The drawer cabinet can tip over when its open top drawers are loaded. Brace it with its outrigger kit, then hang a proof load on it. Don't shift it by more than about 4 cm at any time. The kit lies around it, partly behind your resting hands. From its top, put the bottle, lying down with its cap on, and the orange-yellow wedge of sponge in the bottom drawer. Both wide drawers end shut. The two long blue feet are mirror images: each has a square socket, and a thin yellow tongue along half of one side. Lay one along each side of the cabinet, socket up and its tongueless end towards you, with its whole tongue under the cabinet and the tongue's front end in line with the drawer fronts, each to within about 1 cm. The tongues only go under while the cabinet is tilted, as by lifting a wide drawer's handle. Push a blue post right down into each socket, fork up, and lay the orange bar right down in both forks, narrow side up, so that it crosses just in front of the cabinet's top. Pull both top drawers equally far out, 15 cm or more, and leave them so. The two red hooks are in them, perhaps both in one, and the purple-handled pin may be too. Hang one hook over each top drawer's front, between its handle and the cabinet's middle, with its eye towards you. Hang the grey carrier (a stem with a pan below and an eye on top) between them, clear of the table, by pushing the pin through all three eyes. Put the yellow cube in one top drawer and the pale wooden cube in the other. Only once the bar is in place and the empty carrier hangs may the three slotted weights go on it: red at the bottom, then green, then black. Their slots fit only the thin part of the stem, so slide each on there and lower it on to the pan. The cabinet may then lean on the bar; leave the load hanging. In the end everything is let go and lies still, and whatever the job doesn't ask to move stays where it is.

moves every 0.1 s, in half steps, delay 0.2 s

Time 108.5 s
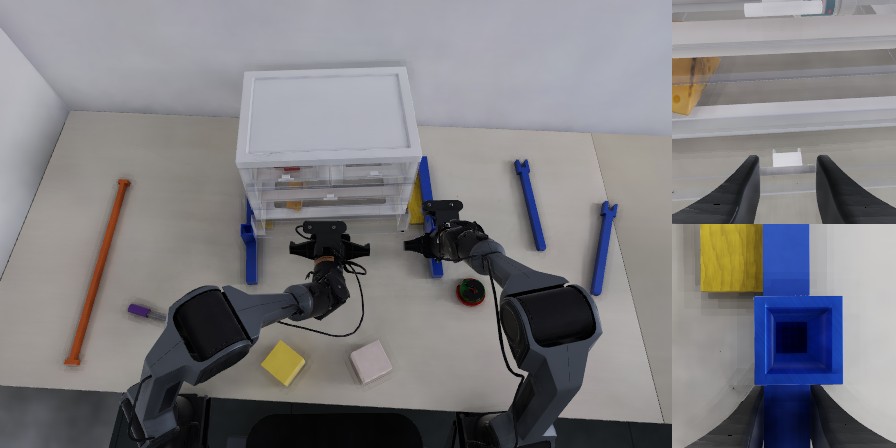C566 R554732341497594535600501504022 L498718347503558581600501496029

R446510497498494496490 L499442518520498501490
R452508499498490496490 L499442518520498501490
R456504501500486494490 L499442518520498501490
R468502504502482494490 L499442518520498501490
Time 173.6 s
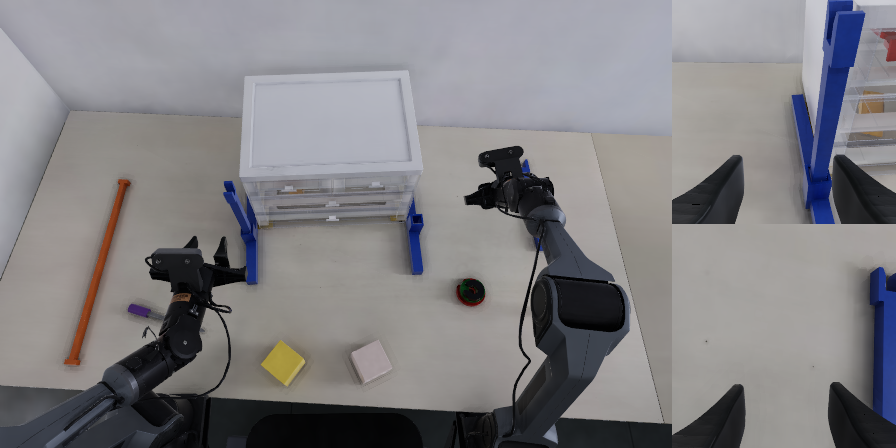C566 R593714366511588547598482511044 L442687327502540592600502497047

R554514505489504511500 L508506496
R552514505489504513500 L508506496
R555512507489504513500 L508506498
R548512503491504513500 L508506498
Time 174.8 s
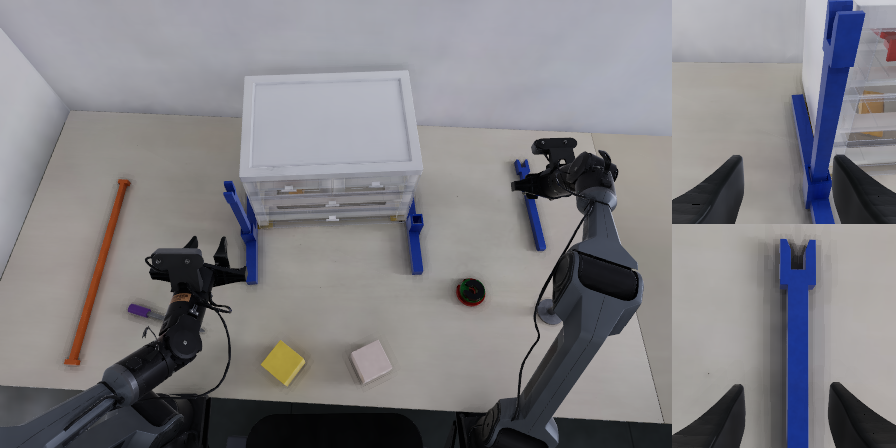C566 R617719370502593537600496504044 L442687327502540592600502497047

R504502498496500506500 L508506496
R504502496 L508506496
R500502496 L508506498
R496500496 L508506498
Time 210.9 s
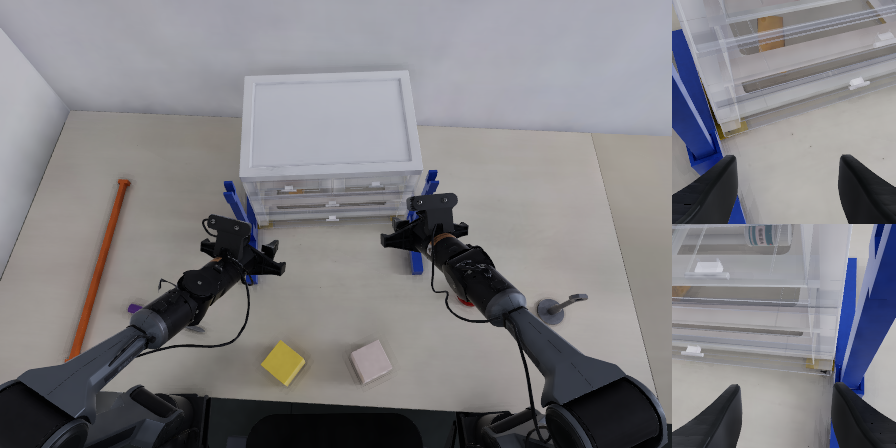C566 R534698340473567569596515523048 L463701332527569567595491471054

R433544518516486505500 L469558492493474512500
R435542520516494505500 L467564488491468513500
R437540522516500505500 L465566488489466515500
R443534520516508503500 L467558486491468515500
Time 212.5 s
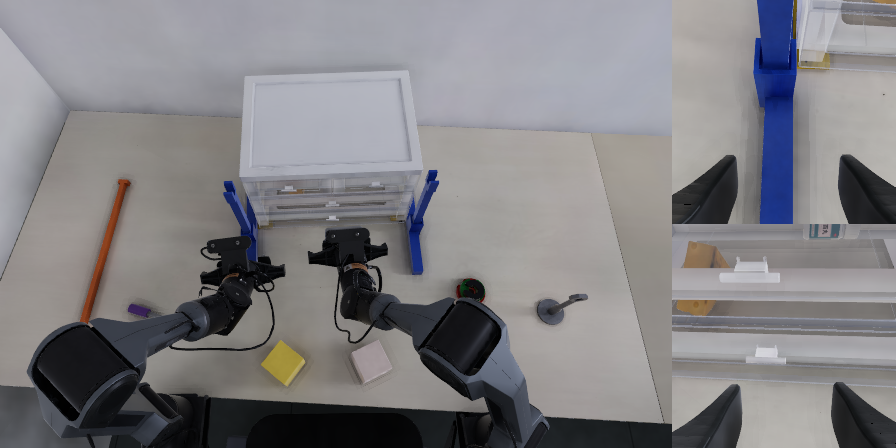C566 R503721345488552585599504512048 L455719329497578563600498507054

R482496499504510496500 L494502498500504508500
R484496497502508496500 L494502498500504508500
R486494497502506498500 L494502498500504508500
R488494497 L494502498502502506500
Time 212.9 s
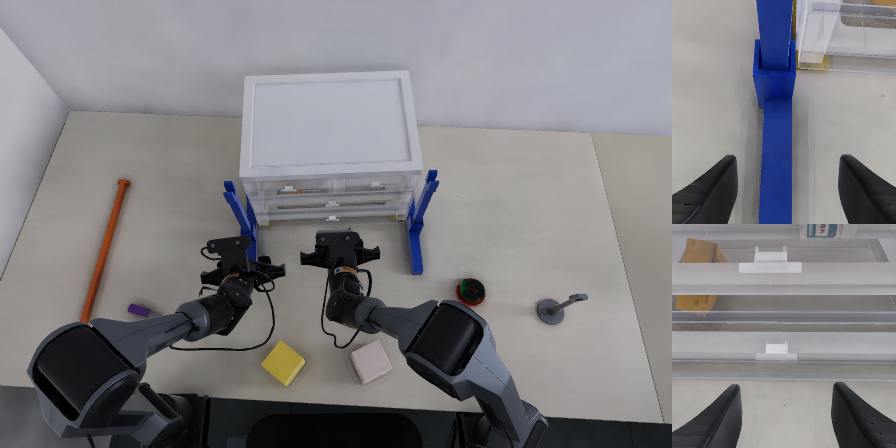C566 R501722344494551586600501507048 L455719329498577563600498507054

R490492501 L494502498502502506500
R492492500 L494502498502502506500
R494490500 L494502498502504508500
R494490500 L494502498500504508500
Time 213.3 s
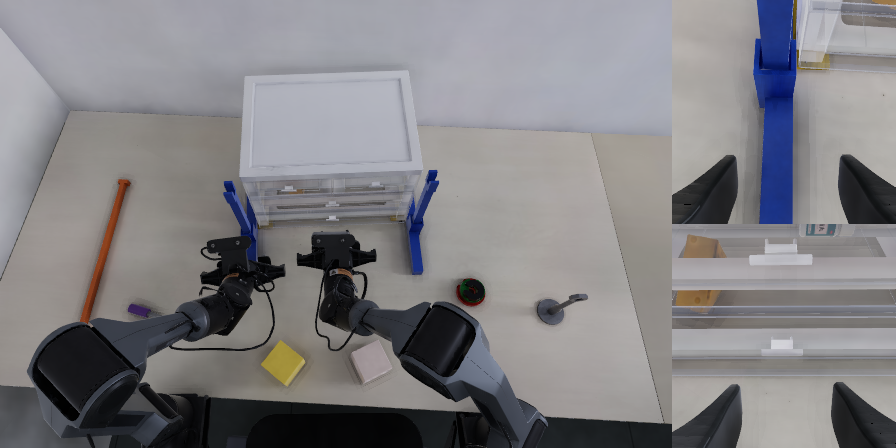C566 R500722344495551586600500505048 L455719329497577563600497507054

R494490500 L494502498500504508500
R494490500 L494502498500504508500
R494490500 L494502498502502506500
R494490500 L494502498502502506500
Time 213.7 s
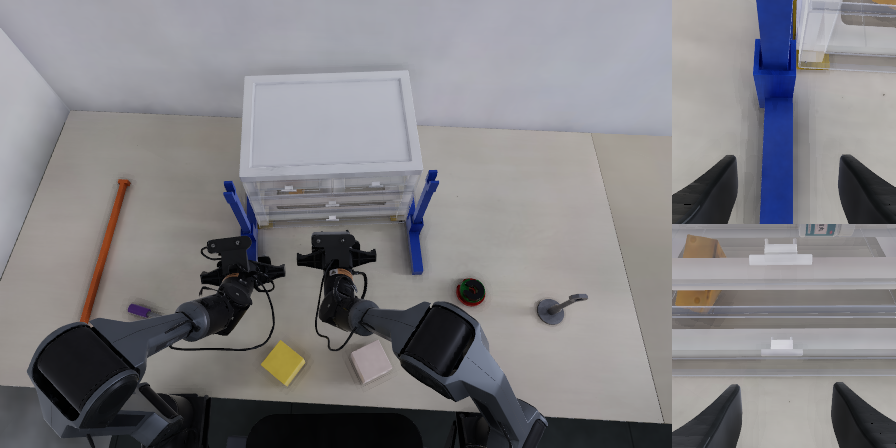C566 R500722344495551586600500505048 L455719329497577563600498507054

R494492500 L494502498502502506500
R496492502 L494502498502504506500
R498494502 L494502498502504508500
R498494502 L494502498500504508500
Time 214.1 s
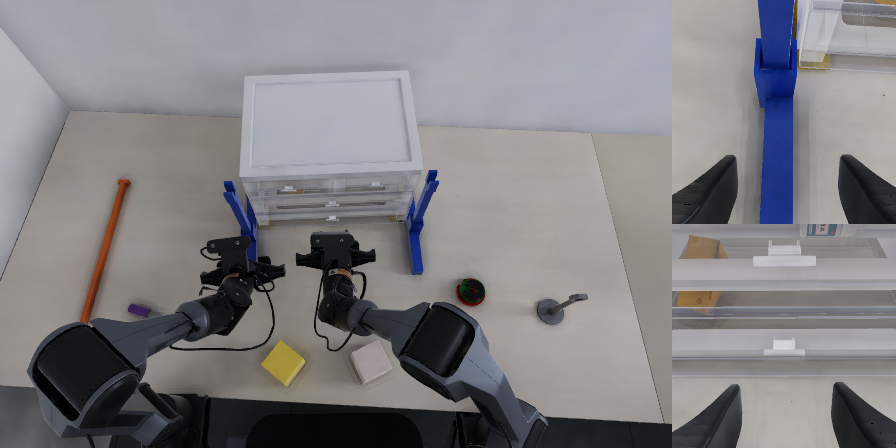C566 R500722344495551586600500505048 L455719329498577563600497507054

R498494502 L494502498500504508500
R500494500 L494502498500502506500
R500494500 L494502498502502506500
R500496500 L494502498502502506500
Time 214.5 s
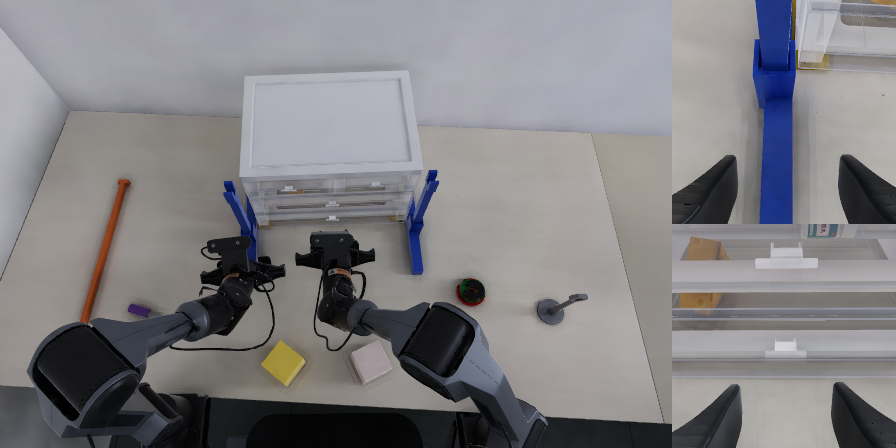C566 R500722344495550586600500505048 L455719329497577563600498507054

R500496500 L494502498500502506500
R500496500 L494502498500504508500
R500494500 L494502498502504508500
R500496500 L494502498502502506500
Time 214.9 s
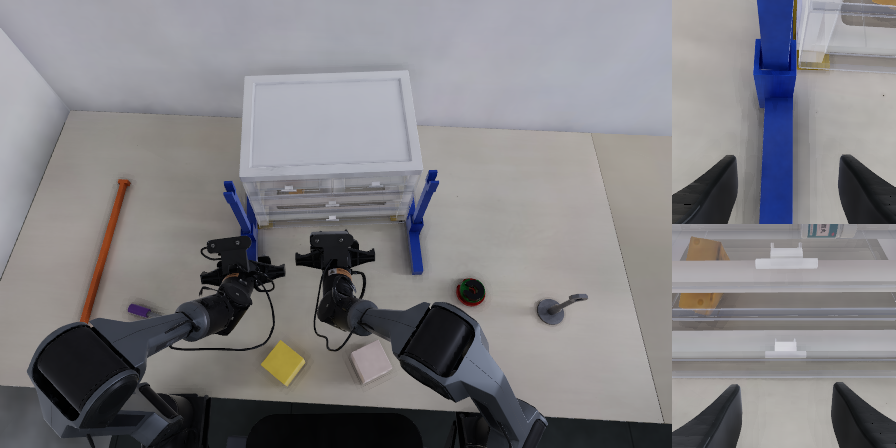C566 R500722344495550586600500505048 L455719329497577563600498507054

R500496500 L494502498502502506500
R500496500 L494502498502502506500
R500496500 L494502498500504508500
R500496500 L494502498500504508500
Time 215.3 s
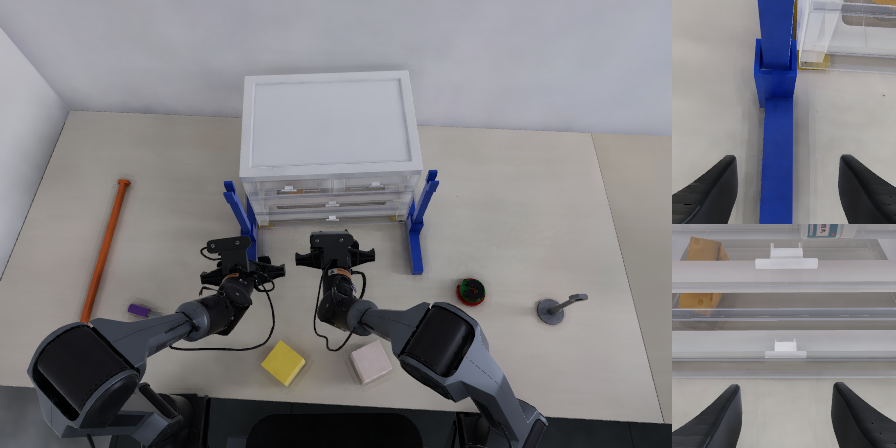C566 R500722344495550586600500505048 L455719329497577563600497508054

R500496500 L494502498500504508500
R500496500 L494502498502504506500
R500496500 L496502498502502506500
R499506520500502500500 L494510506502502506500
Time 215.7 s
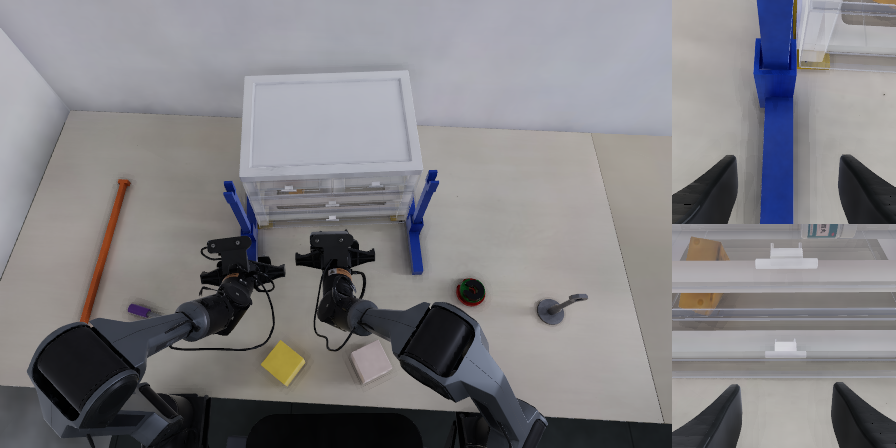C566 R500722344495550586600500505048 L455719329497578563600498507054

R498514540 L493518514502504508500
R495524554 L490530529502504508500
R502534562 L490536541502504508500
R501530548 L493538545504504506500
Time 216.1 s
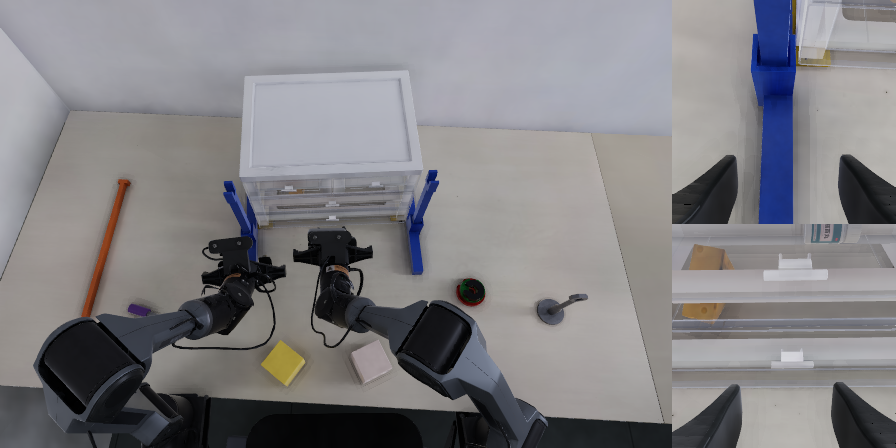C566 R499722348496549587600501504048 L455722330497578563600499507054

R498522532 L497538542504504504500
R497514516 L498532538504504502500
R497510510 L498526534504504504500
R498508506 L498516526504504504500
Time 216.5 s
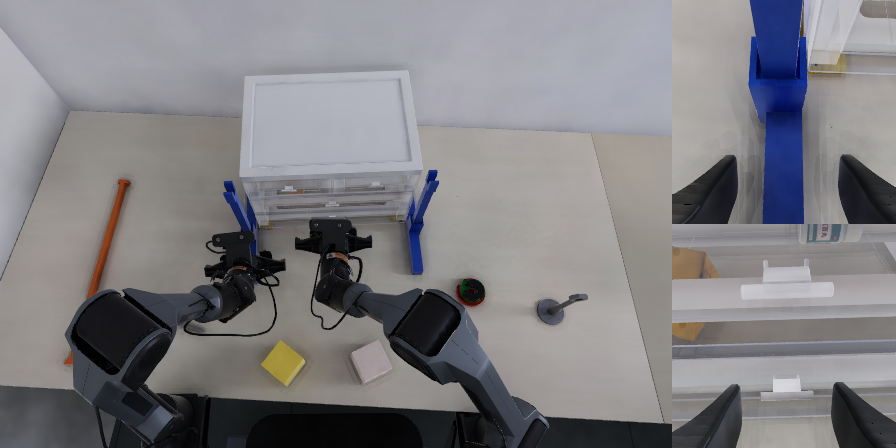C566 R499725354497550587600501503048 L454729336496578562600500506054

R498508506 L497510520504504504500
R500508504500498498460 L497502514506502504500
R500508504500498498460 L499500510506502504500
R500508504500498498466 L498496508506502504500
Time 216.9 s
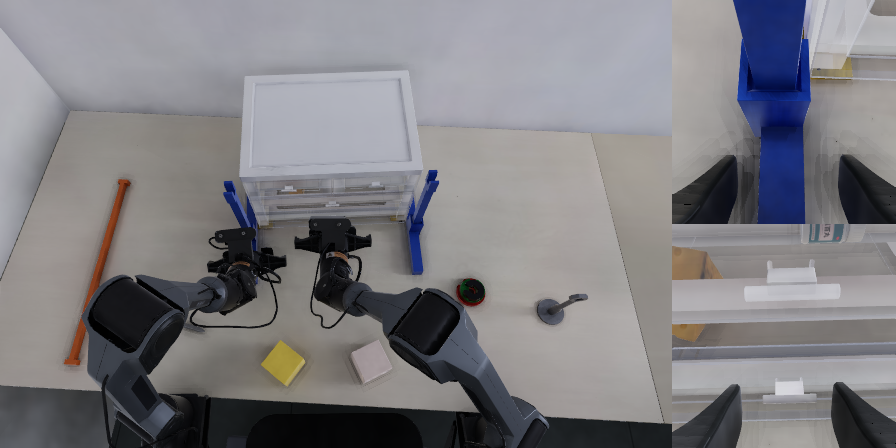C566 R499726354497550587600501503034 L454732339497578562600499506054

R498508504500496498472 L496496508504504504500
R498508504500496498472 L496496508504504504500
R498506504500496498472 L498496508504504504500
R498506504 L498496506504504504460
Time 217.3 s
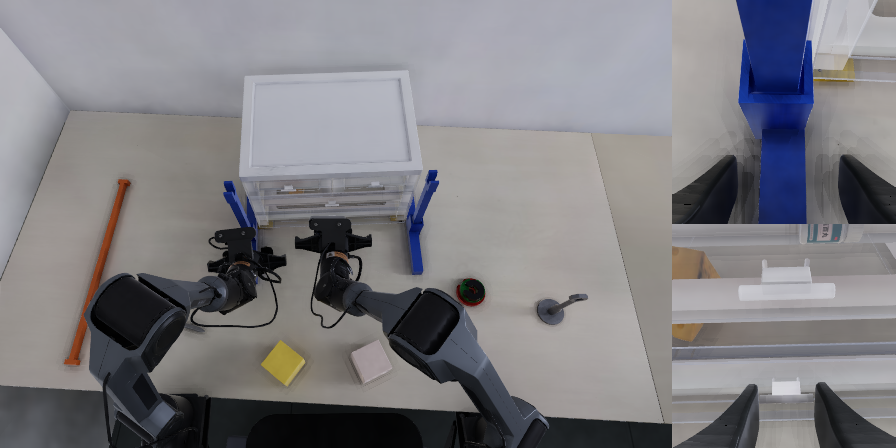C566 R499726355497550587600500503029 L454732339496578563600499506054

R498508504 L498496506504502504460
R498508504 L498496506504502504460
R498508504 L500496504504504504478
R498506504 L500496504504504504478
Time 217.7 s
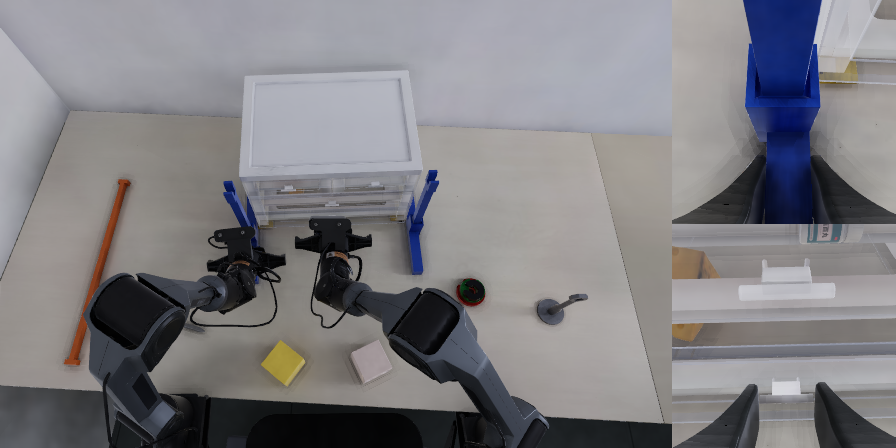C566 R499726355497550587600500503029 L453732339496578563600499506022

R498508502 L498496504504502504478
R498508502 L498498504504502504490
R498508504 L500496504504504504490
R499506482 L500496504504504504490
R500504462 L498496504504502504490
R502482466 L498496504504502504490
R503460476 L500496504504504504490
R502444494 L500496504504504504490
